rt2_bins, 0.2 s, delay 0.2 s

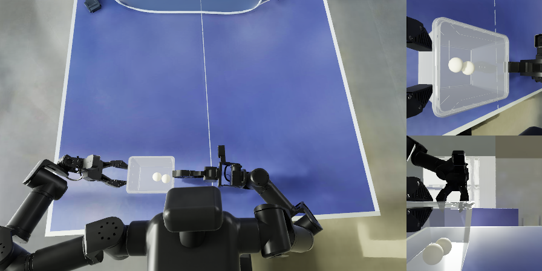R 238 82 161, 6 100 -1, 0 -1 -100, 9. L 247 292 144, -4 -72 -70, -100 6 1, 53. Camera 36 -43 1277, 31 0 -95, -4 -100 -1

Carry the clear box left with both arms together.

0 135 158 127 129 127 133 255 131 158 128 128 127 133 132
